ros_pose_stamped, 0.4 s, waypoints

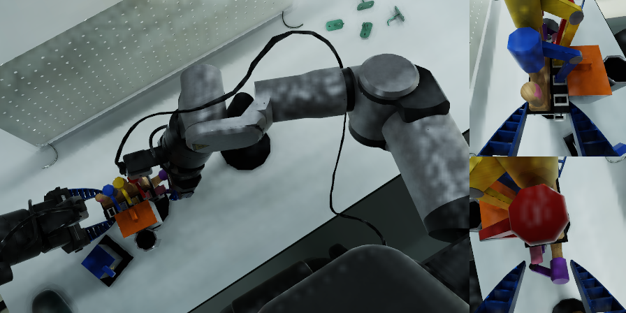R 373 52 149, -2 41 -91, 97 -22 -13, 65. L 392 193 149, -5 -73 -68, -99 10 -3, 54. Camera 189 9 1055, 17 -10 -98, -53 -85 0
right_pose: {position: {x: 0.3726, y: 0.0523, z: 0.1493}, orientation: {x: -0.773, y: -0.598, z: -0.119, w: 0.175}}
right_gripper: {position: 0.0647}
left_pose: {position: {x: 0.3919, y: 0.1933, z: 0.1490}, orientation: {x: 0.611, y: -0.684, z: 0.277, w: 0.287}}
left_gripper: {position: 0.0535}

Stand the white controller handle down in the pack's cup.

right_pose: {position: {x: 0.3669, y: 0.0240, z: 0.1951}, orientation: {x: -0.774, y: -0.599, z: -0.117, w: 0.169}}
right_gripper: {position: 0.0653}
left_gripper: {position: 0.0453}
